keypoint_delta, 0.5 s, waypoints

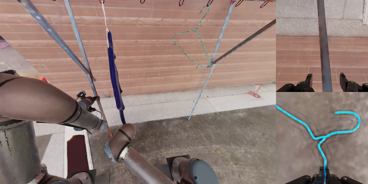R -190 1317 173, 0 100 0, 51 0 -86, 4. L -380 702 501, -12 63 76, -99 1 -16, 57. Camera 1356, 4 77 64, 100 -5 0

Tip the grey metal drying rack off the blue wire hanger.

R513482470508498520506501529 L500500500496499499505499500
